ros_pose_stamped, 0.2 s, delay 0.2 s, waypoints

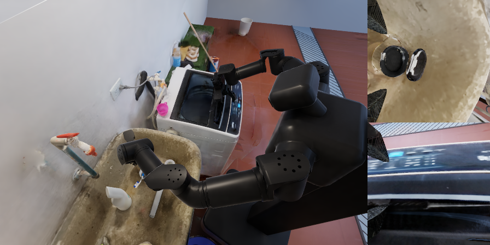R 365 -420 79, -38 -26 -89, 86 25 -44, 74. L 610 276 79, 30 -27 -92, -57 -82 5, 90. Camera 145 520 1018, 33 -51 -79, -83 -55 0
right_pose: {position: {x: 0.3655, y: -0.4196, z: 0.0788}, orientation: {x: -0.571, y: -0.785, z: 0.225, w: 0.078}}
right_gripper: {position: 0.0741}
left_pose: {position: {x: 0.6104, y: 0.2758, z: 0.0789}, orientation: {x: 0.935, y: -0.290, z: 0.185, w: 0.086}}
left_gripper: {position: 0.0902}

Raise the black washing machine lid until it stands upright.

right_pose: {position: {x: 0.3641, y: -0.4208, z: 0.0773}, orientation: {x: -0.571, y: -0.785, z: 0.227, w: 0.077}}
right_gripper: {position: 0.0731}
left_pose: {position: {x: 0.6006, y: 0.2859, z: 0.1287}, orientation: {x: 0.933, y: -0.290, z: 0.191, w: 0.094}}
left_gripper: {position: 0.0903}
